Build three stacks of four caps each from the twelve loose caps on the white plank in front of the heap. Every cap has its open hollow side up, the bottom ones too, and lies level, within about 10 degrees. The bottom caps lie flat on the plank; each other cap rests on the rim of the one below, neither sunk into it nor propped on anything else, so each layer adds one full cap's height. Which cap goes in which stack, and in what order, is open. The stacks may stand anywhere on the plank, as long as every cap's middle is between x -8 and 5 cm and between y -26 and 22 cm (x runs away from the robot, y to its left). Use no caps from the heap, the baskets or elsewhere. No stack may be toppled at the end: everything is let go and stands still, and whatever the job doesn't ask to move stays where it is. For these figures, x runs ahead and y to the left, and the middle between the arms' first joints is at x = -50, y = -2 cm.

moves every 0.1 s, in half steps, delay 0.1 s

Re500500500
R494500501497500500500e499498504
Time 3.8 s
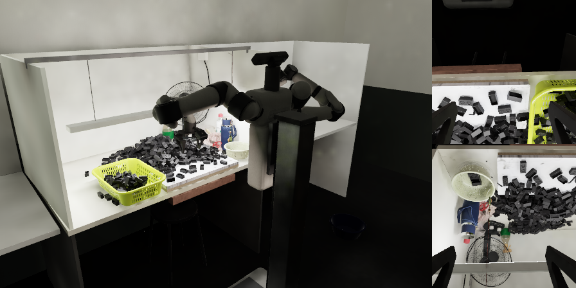C520 R556601664462583541424498434089e642597626 L472638600501600501422501437090e461570517

R490500502495500503500e498498509
R487502503492500504500e495498512
R483500504489500507500e494498513
R481498507486500507500e493496518
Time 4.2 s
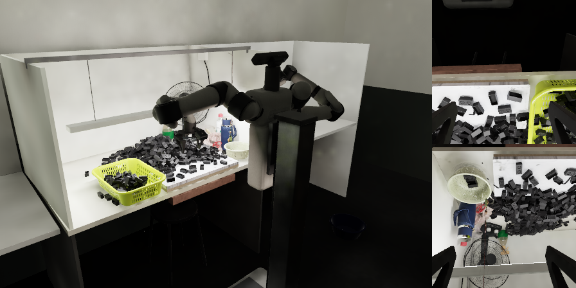C520 R554602664460584536425494434089e641597627 L472638600501600501422501437090e461570517

R478496511485502508500e492494522
R474496509484502507500e490492525
R471496510482500509500e488490527
R467494512481500510500e487488528
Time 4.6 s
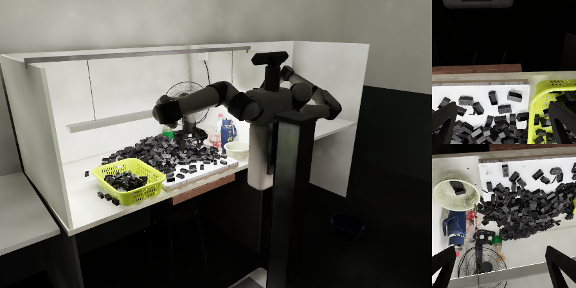C520 R550602665456586526426481435089e640597631 L472638600501600501422501437090e461570517

R466494513480502509500e486488530
R466494513478502508500e484486531
R464492512478504508500e484482531
R461494512476504506500e484480531
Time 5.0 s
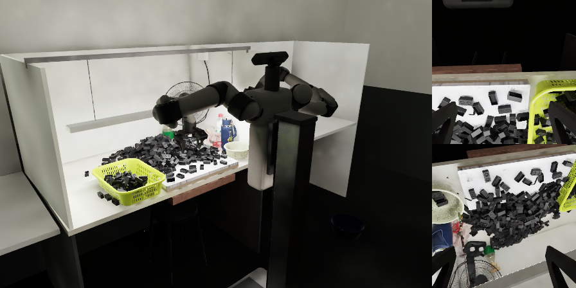C520 R543602666450586511428466439089e637594637 L472638600501600501422501437090e461570517

R461496509474504507500e483478533
R461494512475504505500e483476530
R461494512475506505500e483474530
R461496512475508502500e483472527
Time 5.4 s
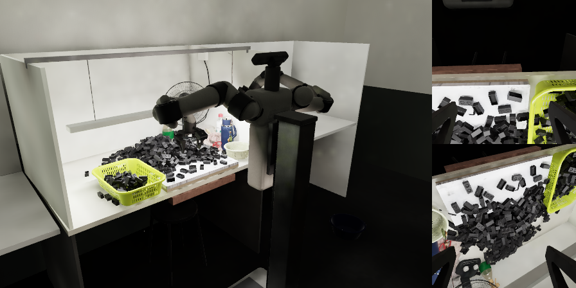C520 R535603667447584493429451449089e633591643 L472638600501600501422501437090e461570517

R463498511475508502500e483470527
R465500510476508501500e484466523
R468500510474510500500e485464521
R470506508474512497500e485464518
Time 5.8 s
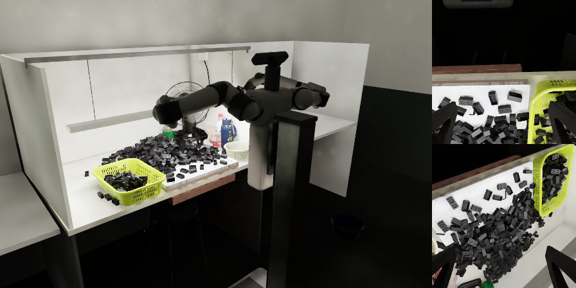C520 R528603667445581478428441463089e630585648 L472638600501600501422501437090e461570517

R471508510477514496500e486462517
R477510509480514493500e487460513
R481514510478514492500e488460511
R484518510481516492500e489460507
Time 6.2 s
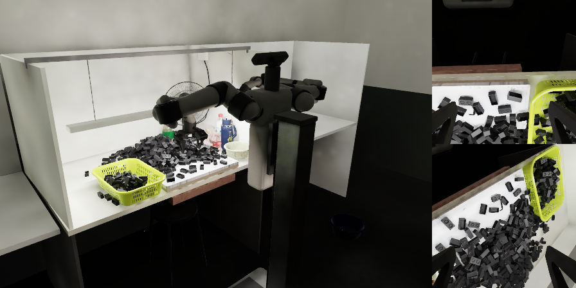C520 R522607667446577466423438481089e627578651 L472638600501600501422501437090e461570517

R488520511484518492500e492460504
R494522508483520489500e494458501
R501528508485520487500e497460497
R506528508486520488500e497460495
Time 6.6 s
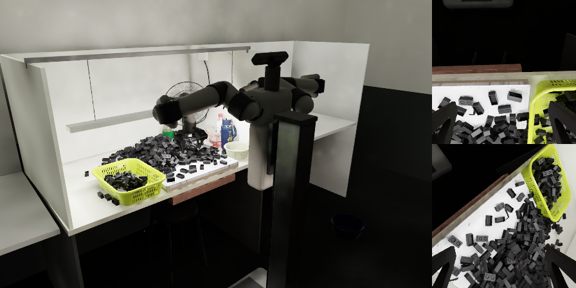C520 R520612666448575459418443500089e625571652 L472638600501600501422501437090e461570517

R511532509487522487500e498462493
R518536510489522485500e501462490
R522536508490520487500e500464487
R526536509493522486500e502466486
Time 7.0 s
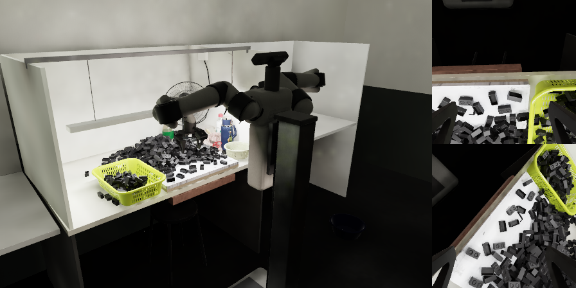C520 R522620664449574456414452518089e625564651 L472638600501600501422501437090e461570517

R529534509494522485500e503468484
R532536506494520485500e504470483
R535536505496520486500e504472483
R536534507497520487500e507474482
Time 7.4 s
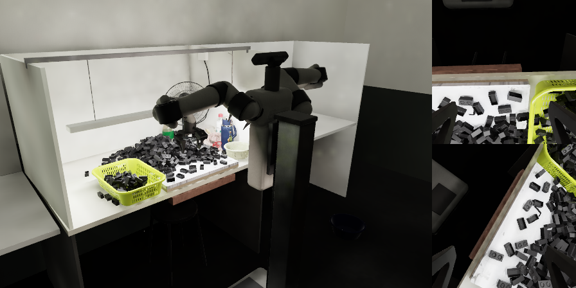C520 R528628663451576457413463533089e626558648 L472638600501600501422501437090e461570517

R539532506497518487500e507476482
R540534505499518486500e507478482
R539530504500516487500e507480482
R536524504501514490500e507482482
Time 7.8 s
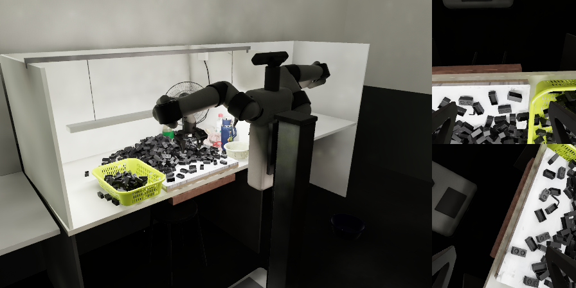C520 R535635661453578459414472544089e627554645 L472638600501600501422501437090e461570517

R536524507501514490500e506486484
R533522507502512491500e506488487
R529520506502510491500e505490488
R525516505501510493500e503492490
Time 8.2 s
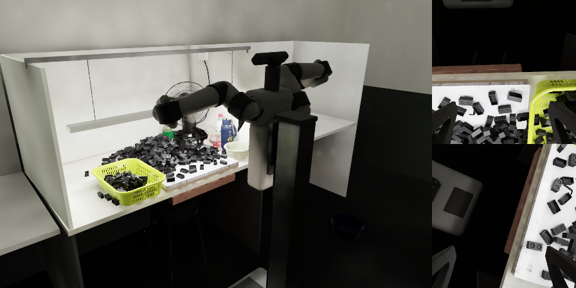C520 R541640660455580460416478550089e628552642 L472638600501600501422501437090e461570517

R519512508504508495500e504494493
R514506509503504497500e502496494
R511506506e503498497
R506504505
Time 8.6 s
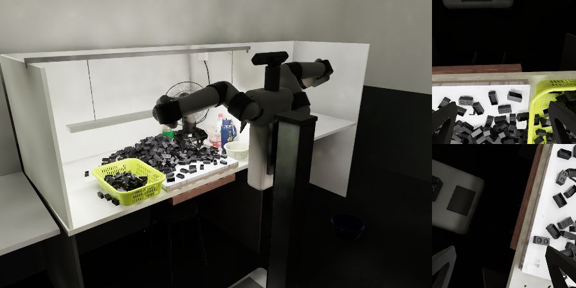C520 R544641660456581462418480553089e628551641 L472638600501600501422501437090e461570517

R505504504
R505502504
R505504504
R503502503
R503502503
R502502504
R503502505
R503502503
R503502503
R503502503
R505502504
R505502504
R503502503
R503502503
R503502503
R503502503
R503502503
R503502503
R502502504
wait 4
R500500500495504496467 L499506510500492500460
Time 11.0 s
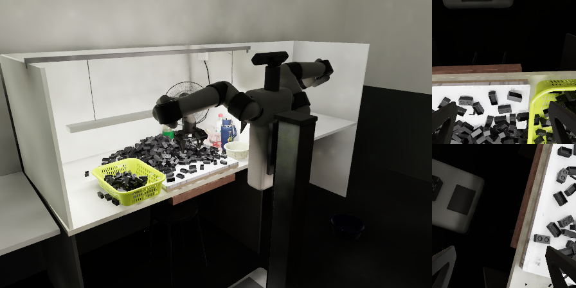C520 R544641660456582463418480554089e628551641 L472638600501600501422501437090e461571517

R501502498489506491467 L498510522500484500460
R500498497486508491482 L501514527500482500463
R500498500486508491500 L500518526498482499484
R497498497488504495500 L499514517498486499500e497500516
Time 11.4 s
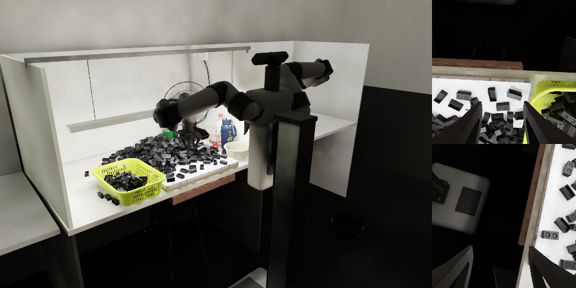C520 R546642661459582460420488558056e628551641 L472640604501600502428502430038e460574519

R496496499488504495500 L496514517500486500500e497492516
R497498497486506491500 L491504529503482503500
R497498497485508490500 L492508535502480501500
R497496497484508492500 L500516528500482500500
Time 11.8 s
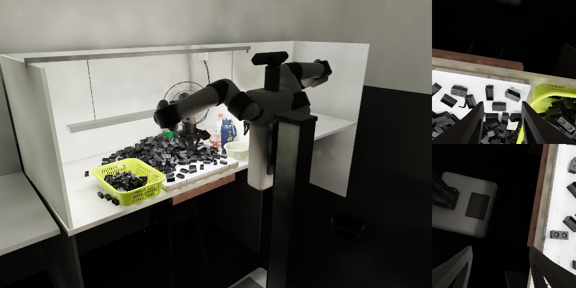C520 R546642661462581455422498562057e627552642 L471642609501600501437502422037e460575522

R496496499488504495500 L497514519499486502500e497496519
R496498499489504494500 L497514516497486500500e497490519
R497498497486506491500 L491506529502482501500
R497498497484508492500 L491506536503482503500
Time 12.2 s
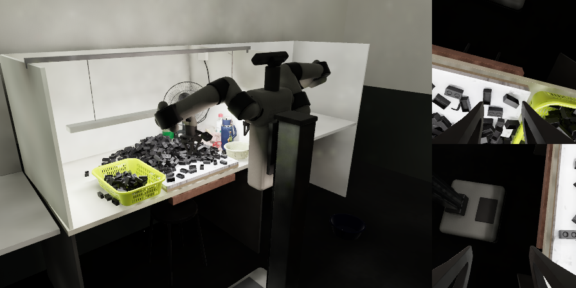C520 R546642661465579450424508565057e626553644 L472646612502600499446500416037e459577525

R496496499485508493500 L497514529502482501500
R495498496488504495500 L499514517499486502500e497498519
R497498495487504494500 L500516516497486500500e499494520
R498498496486506491500 L493508528502484501500
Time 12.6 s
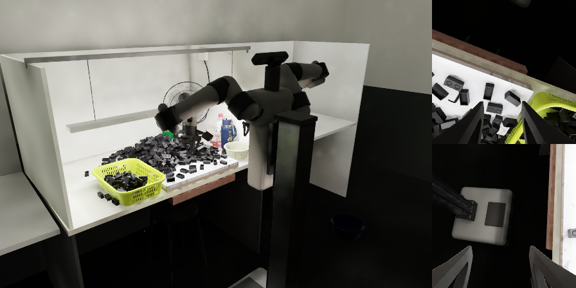C520 R546642661467576445428517567057e625554645 L472649616501600499456500410037e459580529

R497498497485508490500 L492508535504482501500
R495496496484508492500 L497514531502482501500
R494496498488504495500 L498514522500486500500e498502522
R497496497488504495500 L502516517498486499500e499498523
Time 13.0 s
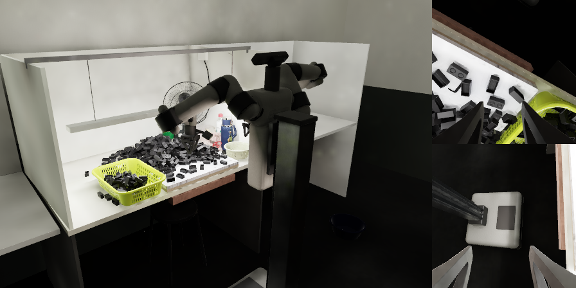C520 R546642661469573439433528568057e623555647 L471650622500600501468501405037e458582533

R497498497485506493500 L495512525502482501500
R497498497484508492500 L497508534502482501500
R495498496484508492500 L498514530500482500500
R495498496488504495500 L500514518500486500500
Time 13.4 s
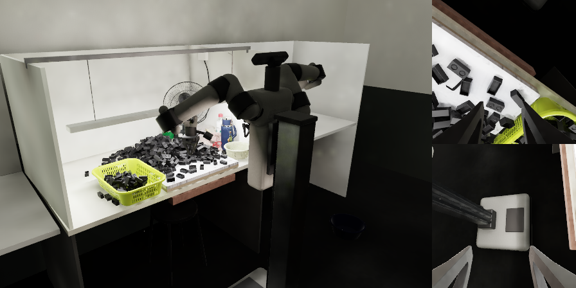C520 R546642661471570434438538568057e622557648 L470652627500600501480502402037e458583537

R495498496488504495500 L501516514497486500500e501498521
R497496495485506493500 L500520518497484500500e501498527
R497496495484508492500 L497514529502482501500
R495496496484508492500 L497510534504482501500
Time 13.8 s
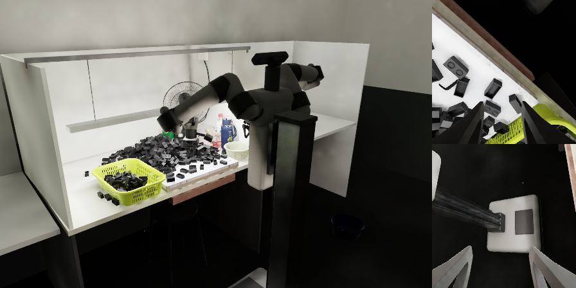C520 R546642661472566430443547567057e621558649 L470657630500600499491499400037e458585541

R495498496487504494500 L498510524503486500500
R495498496494502498500 L498514522500486500500
R495496496 L499518523500482500500e503504528
R495496496 L500520526500482500500e504502532
